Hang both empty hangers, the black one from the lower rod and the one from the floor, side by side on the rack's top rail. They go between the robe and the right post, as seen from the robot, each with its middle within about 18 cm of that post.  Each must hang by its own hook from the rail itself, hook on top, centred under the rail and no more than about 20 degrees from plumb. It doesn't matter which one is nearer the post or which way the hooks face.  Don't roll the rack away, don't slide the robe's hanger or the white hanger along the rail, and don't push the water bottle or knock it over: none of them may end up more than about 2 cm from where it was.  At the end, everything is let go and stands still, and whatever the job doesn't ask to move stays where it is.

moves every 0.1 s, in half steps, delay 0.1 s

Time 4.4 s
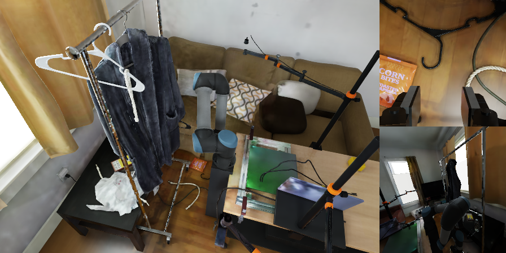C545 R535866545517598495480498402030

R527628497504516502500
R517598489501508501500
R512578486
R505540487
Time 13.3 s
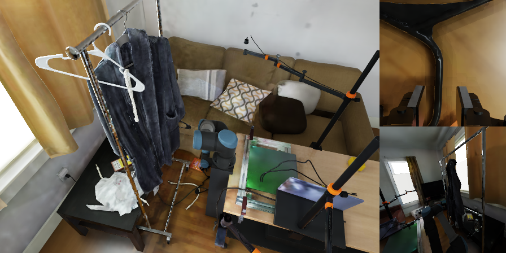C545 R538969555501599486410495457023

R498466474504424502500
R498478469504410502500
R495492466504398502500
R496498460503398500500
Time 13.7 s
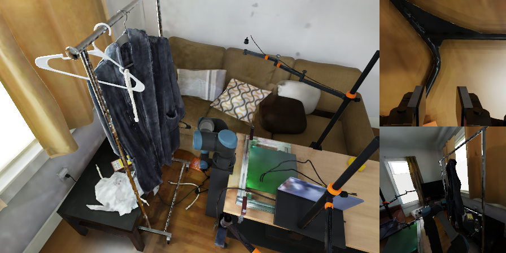C545 R538964550506599491444496417023

R496506457501398501500
R496508455501398501500
R494512453501398501500
R494512453503398503500
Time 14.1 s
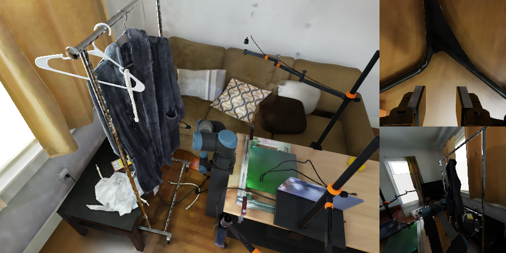C545 R537965543509600498505498400023

R494514453501400501500
R496512455503402503500
R497512462501418501500
R497510470501434501500
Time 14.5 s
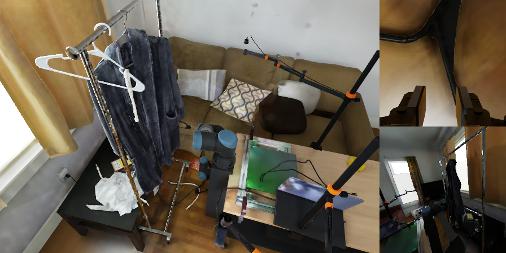C545 R536967536507600505562500421023

R498506483500466500500
R497504491500486500500
hold
hold
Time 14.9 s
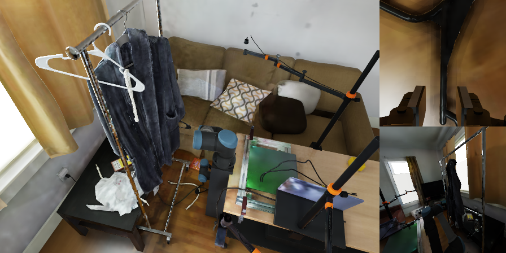C545 R536968534506600506573500432023

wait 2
R502522496
R502542493
R500550494
R500544497
R500530500
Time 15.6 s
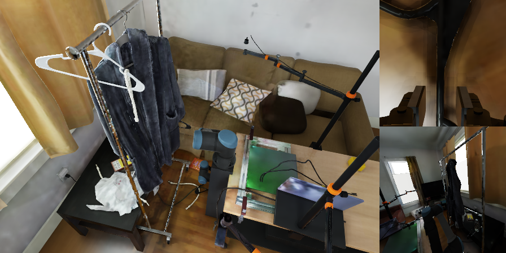C545 R536975533506600506573500431023

R500522500
R499510499
R499506499
hold
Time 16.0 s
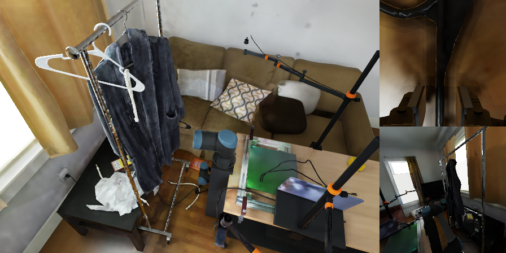C545 R536978533506600506573500431023

hold
hold
R500500500500500500478
R500500500500500500478
R500500500500500500479
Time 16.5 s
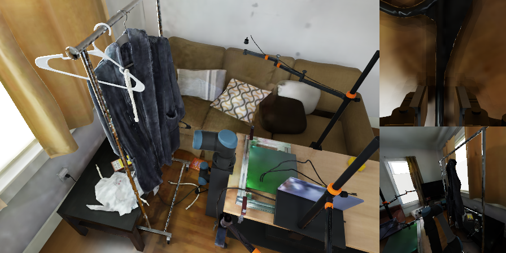C545 R536978533506600506573500431007

R500498500500500500493
R505494506501500499493
R512490513503498497493
R532490528505498490493
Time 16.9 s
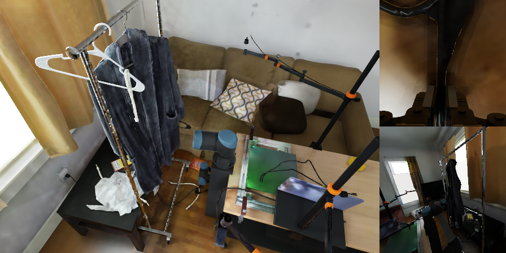C545 R536977533507600506573500432007

R544494538505496487493
R559496548508496485493
R564496553508496485493
R558494547508496485493
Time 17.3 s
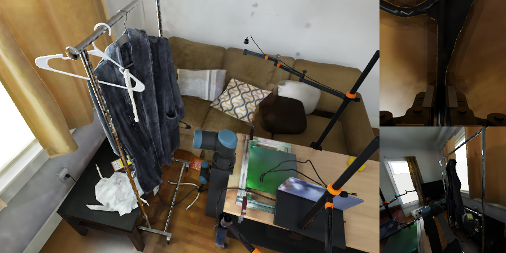C545 R547976541516598511575495434007

R546492540506496486493
R522486529506496492493
R505480523506496495493
R483468514506496500493
